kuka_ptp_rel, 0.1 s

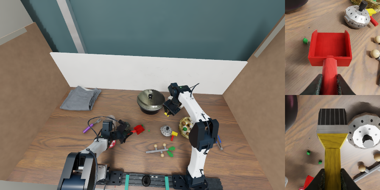R joints 14 115 111 -82 -11 59, 377 -124 188, 2 20 -98, -70 -69 -15, 17. L joints 0 72 20 3 52 27, 257 125 105, 43 -77 -47, -79 -57 23, 16. Camera -84 45 882, 67 1 -74, 5 -100 2

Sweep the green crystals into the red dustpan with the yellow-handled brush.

R: PTP_REL {A1 1.58, A2 0.00, A3 -1.65, A4 0.95, A5 -0.82, A6 3.20}
R: GRIP(1.3)
L: PTP_REL {A1 1.38, A2 0.84, A3 0.40, A4 -1.98, A5 -0.16, A6 5.09}
L: GRIP(0.0)
